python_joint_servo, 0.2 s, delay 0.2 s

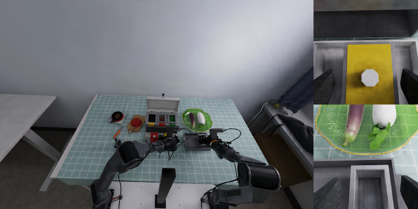R joints -8 86 -26 -28 -16 21, 349 -309 90, 75 3 -66, 5 -100 1, 71. L joints -57 121 -83 45 45 -87, 346 -47 56, 60 0 -80, -3 -100 -2, 78. Camera -110 38 865, 70 0 -71, 2 -100 2
right.servo_j([-0.138, 1.507, -0.462, -0.486, -0.278, 0.362])
right.gripper.move(0.071)
left.servo_j([-1.002, 2.110, -1.441, 0.790, 0.784, -1.512])
left.gripper.move(0.078)

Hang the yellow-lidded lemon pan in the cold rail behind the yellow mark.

right.servo_j([-0.139, 1.506, -0.463, -0.489, -0.278, 0.365])
left.servo_j([-1.001, 2.108, -1.443, 0.800, 0.771, -1.526])
left.gripper.move(0.062)
